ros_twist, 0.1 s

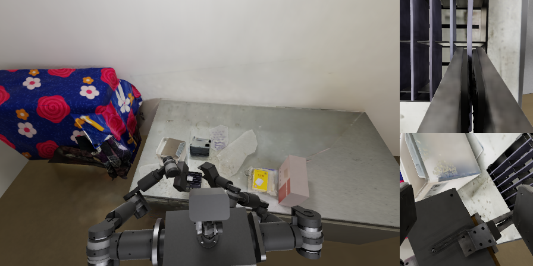R 382 -10 243, 62 43 -66, -54 -38 -75, 59. L 373 78 95, -5 -32 -95, -99 16 0, 1. Camera -113 35 1246, 62 -4 -79, -5 -100 0

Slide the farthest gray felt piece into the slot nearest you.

right_twist: {linear: {x: 0.000, y: 0.000, z: 0.000}, angular: {x: 0.00, y: 0.00, z: 0.00}}
right_gripper: {position: 0.059}
left_twist: {linear: {x: -0.001, y: 0.001, z: -0.010}, angular: {x: 0.00, y: 0.00, z: 0.00}}
left_gripper: {position: 0.000}
